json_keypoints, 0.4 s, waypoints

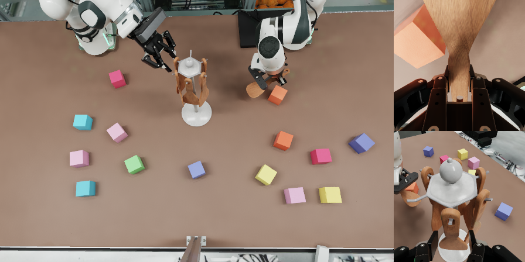R 359 -63 357, 39 59 -71, 85 -52 3, 49. L 263 396 92, -21 36 -91, -89 -45 3, 27. Camera 849 48 1079, -31 -3 -95, 0 100 -3
{"right": {"points": [312.8, -134.3, 442.3, 329.9, -45.3, 356.5, 388.3, -81.1, 358.4]}, "left": {"points": [288.2, 352.7, 201.2, 242.5, 385.9, 92.8, 284.1, 406.7, 91.6]}}

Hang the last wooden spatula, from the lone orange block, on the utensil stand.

{"right": {"points": [317.2, -189.7, 481.8, 334.9, -100.6, 396.3, 392.9, -135.8, 398.6]}, "left": {"points": [260.8, 275.8, 239.0, 243.1, 345.2, 142.2, 263.2, 347.4, 142.2]}}
